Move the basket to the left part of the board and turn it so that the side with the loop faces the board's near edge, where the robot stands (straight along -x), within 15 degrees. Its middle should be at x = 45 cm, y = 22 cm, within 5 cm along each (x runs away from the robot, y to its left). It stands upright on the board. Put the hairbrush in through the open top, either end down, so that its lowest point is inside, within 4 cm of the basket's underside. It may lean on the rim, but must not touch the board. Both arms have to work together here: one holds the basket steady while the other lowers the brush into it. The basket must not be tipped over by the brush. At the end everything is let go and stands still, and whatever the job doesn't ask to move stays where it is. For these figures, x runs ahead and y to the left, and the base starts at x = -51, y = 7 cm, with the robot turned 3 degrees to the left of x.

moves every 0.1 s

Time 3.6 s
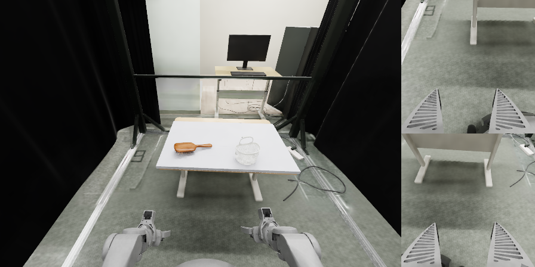C537 R567717341502587549600498500119e556611225 L446720337497589546600503501119e436610225 E500536

R500493500497494501500 L500492507500504499500 B500500502
R500486500495489502500 L500483513500508499500
R502470504491479503500 L498467526500514498500
R503459503488472504500 L497457534500518497500
R513444505487469499500 L492448541501519498500
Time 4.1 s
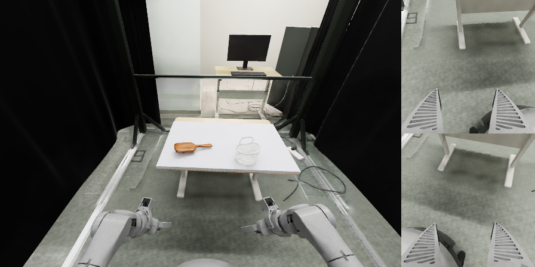C537 R564705339482593532594507533119e577610234 L448707346511589544598497480119e423606234 E500536

R516437505487468496500 L492445542502519498500
R518447508492477495500 L492443543502518498500
R521460512496487495500 L491443542502517499500
R509469504496490496500 L491443542501516499500
R514467507497491493500e545450542 L491443542501515499500
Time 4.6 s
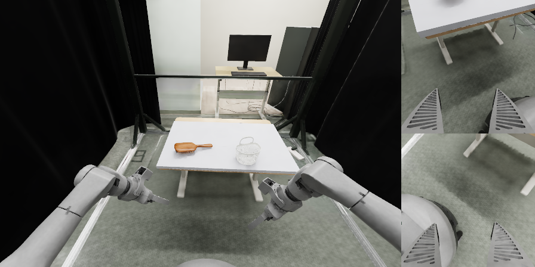C537 R564687337477597510578512561119e606593257 L448682364530588538587492451119e404591256 E500536

R516462508497491492500e539444545 L489440544502514499500
R517456514499492492500 L491439544503514499500
R513455519500494492500 L491439544503513499500
R508458515500495493500 L492439543503512499500
R508455519501496492500 L493445539503509499500
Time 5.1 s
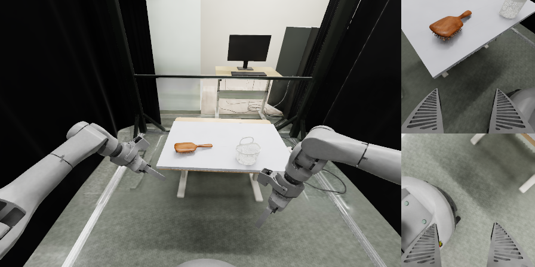C537 R568672333489599499571509570119e617569276 L447656381541586531572490431119e396571276 E500536

R505457514500496492500e503447536 L494452535503508499500
R503454518500497492500 L496466525503506499500
R500452519501498492500 L496474519503503500500
R500453513500499490500 L498488509e497483507
R500454511499500489500 L499494504e497486505
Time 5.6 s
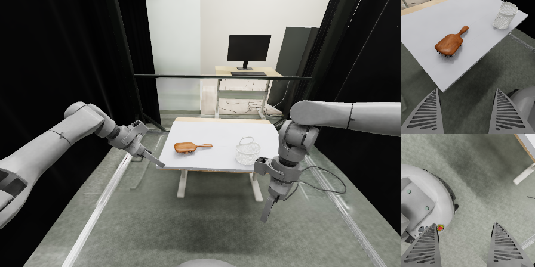C537 R569654332504600491569503572119e614546292 L446645389544585529567491426119e396561284 E500536

R500453510499501488500 L494495505
R500453507498502487500 L497497502
R500456505497504487500
R500459505498504488500e462442523
R499468506499503491500e468451515
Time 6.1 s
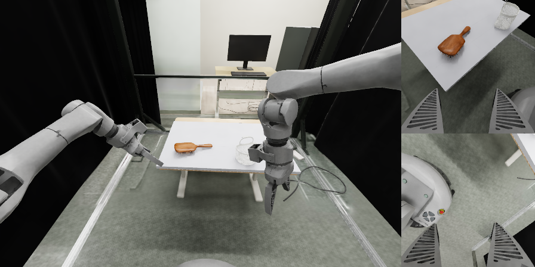C537 R570636329523596482574494567119e601523305 L445644389543585530567492426119e396559284 E500536

R496474509501503494500 Le498492502
R497487505500502497500 Le498492502
R500495504 L497497503
hold
L503502498
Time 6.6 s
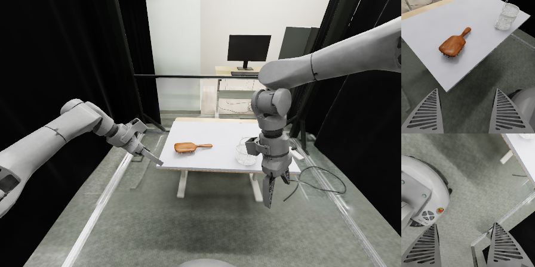C537 R569631331527595482575491566119e595516307 L445644390543585531567492426119e395558284 E500536

L501502498
hold
hold
hold
hold
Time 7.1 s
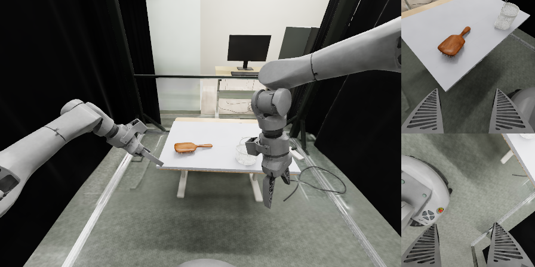C537 R569631331527595482575491566119e595516307 L445644389543585530567492426119e395557284 E500536

B504501500
B509502499
B514504500
B518505500
B520506500
B521506500
B521506500
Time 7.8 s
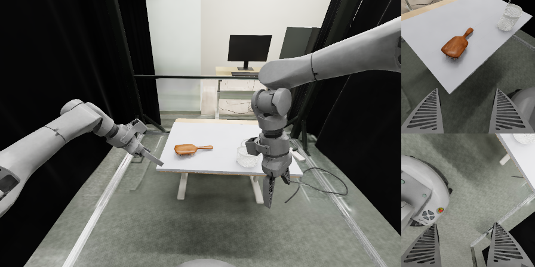C536 R567629335526595481576491564119e593514310 L444642396544585529565492425119e392555292 E500536

B521506500
B521506500
B521506500
B521506500
B521506500
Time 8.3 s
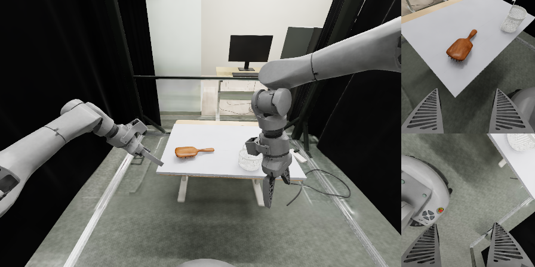C536 R567629333527595482575491565119e594514309 L444641392543585530567492426119e393555287 E500536

B521507500
B521507500
B521507500
B521506500
B521506500
